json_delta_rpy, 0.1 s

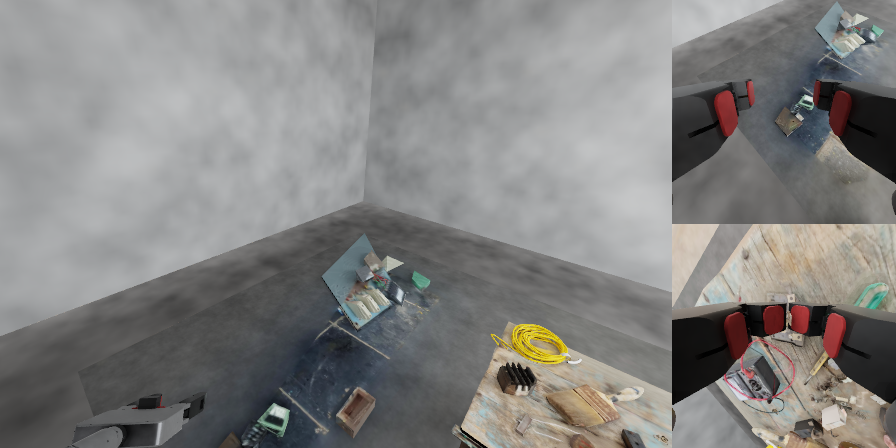R 279 -978 25, 9 -32 -94, -27 91 -33, 2. L 702 438 -8, 74 4 -67, 2 -100 -3, 106. Base. Camera 121 1 824, 92 -2 -40, 0 -100 3

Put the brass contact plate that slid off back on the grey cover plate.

{"right": {"position": {"x": -0.4, "y": -0.8, "z": 0.3}, "grip": 0.03}}
